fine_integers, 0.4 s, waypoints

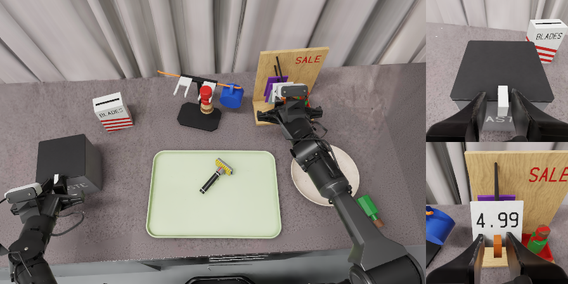R 474 -196 193, 90 5 -44, 5 -100 -1, 23. L 281 394 141, 87 16 -47, 17 -98 -1, 27. Camera 17 -8 848, 46 0 -89, -3 -100 -2
47394,-19590,19350,-26407,-612,-16416,2287,28065,39373,14070,-26043,-2200,-15616,2705

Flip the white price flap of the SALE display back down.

48486,-19730,18089,-26409,-569,-16471,2282,28115,39118,14061,-26150,-2091,-15730,2763
